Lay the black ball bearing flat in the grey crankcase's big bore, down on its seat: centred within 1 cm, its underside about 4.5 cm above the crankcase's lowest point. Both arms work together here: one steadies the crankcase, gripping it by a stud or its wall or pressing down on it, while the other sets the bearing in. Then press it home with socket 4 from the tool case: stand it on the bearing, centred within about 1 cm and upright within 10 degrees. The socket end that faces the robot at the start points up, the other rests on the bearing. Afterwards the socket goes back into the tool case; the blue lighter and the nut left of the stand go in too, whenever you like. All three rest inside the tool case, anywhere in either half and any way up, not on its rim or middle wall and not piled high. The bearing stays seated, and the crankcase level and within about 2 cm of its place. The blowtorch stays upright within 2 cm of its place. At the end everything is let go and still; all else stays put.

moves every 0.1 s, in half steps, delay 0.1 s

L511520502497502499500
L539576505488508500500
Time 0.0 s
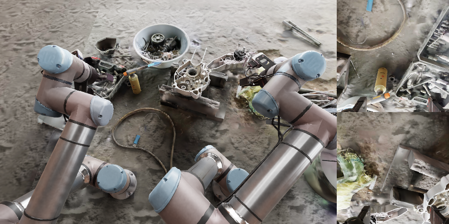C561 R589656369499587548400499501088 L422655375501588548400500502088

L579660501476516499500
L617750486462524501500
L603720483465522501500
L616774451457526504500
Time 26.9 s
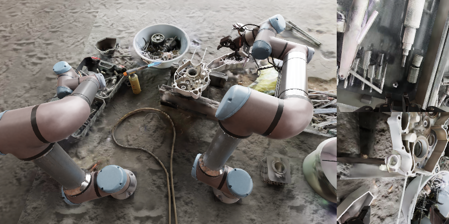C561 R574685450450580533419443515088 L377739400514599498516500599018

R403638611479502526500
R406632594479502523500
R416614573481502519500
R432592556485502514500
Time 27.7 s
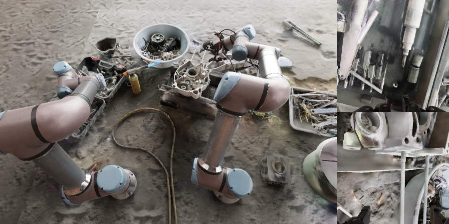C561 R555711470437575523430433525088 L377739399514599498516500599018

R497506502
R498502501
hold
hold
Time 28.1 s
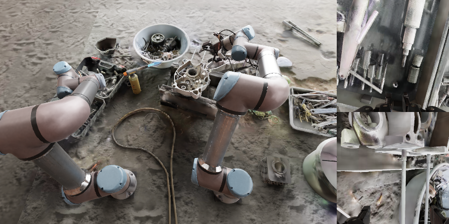C561 R554712470437574523430433525088 L377739399514599498516500599018

hold
R498498501500500500460 L500500500500500500540
R497498502500500500460 L500500500500500500540
R497496502500500500460 L500500500500500500540
R496496501 L500500500500500500540
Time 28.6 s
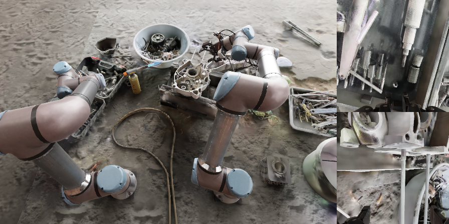C561 R554712471437574523430433525084 L377739399514599498516500599024

R496496501500502500460 L500500500500500500529
R497498499500502500460 L500500500500500500514
R498498501500502500460
R499498498500500500460
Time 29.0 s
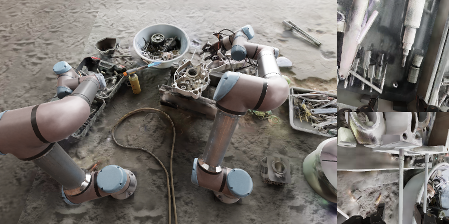C561 R554712471437574523430433525048 L377739399514599498516500599058

R499498498500500500460 L515498526
R499498498500500500467 L556498590501494497500
R499498498500500500483 L619498676501488494500
R499498498500500500492 L693500749499482491500
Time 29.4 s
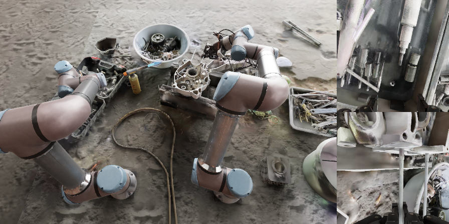C561 R554712471437574523430433525008 L379740403514599498516500599060

R500498500500500500492 L673500715500484493500
R500498500500500500492 L634502659498488494500
L666506664500486493500
L692510666499486491500
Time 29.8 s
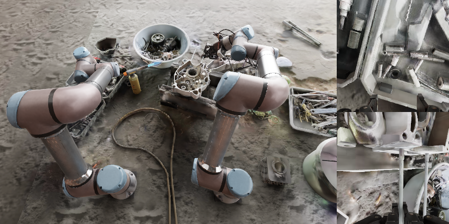C561 R554712471437574523430433525008 L397740426517599499510500600060

L663508637498488494500
L650510617498490494500
L600506573499492496500
L563504545
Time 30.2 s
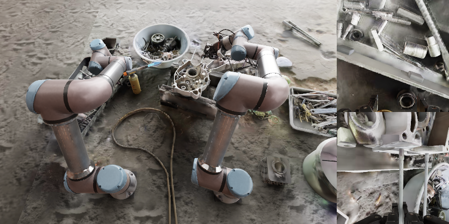C561 R554712471437574523430433525008 L418741445520598499504500600060

L535502525
L518500512
L508498509
L503498505
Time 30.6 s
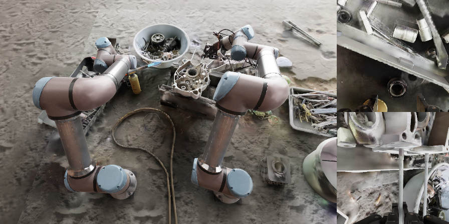C561 R554711471437574523430433525008 L423741449521598499502500600060

L502498503
hold
hold
hold
